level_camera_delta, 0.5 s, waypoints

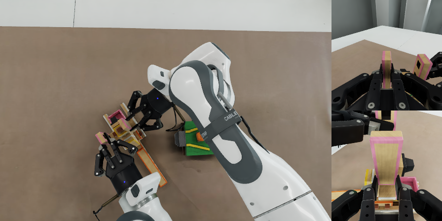R -96 673 58, -71 52 -48, -56 1 83, 31. L -163 622 10, -55 28 79, 82 0 57, 16. Camera 864, 2 99 15, 100 -2 0

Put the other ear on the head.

R500500500500500500469 L505503503502501501484
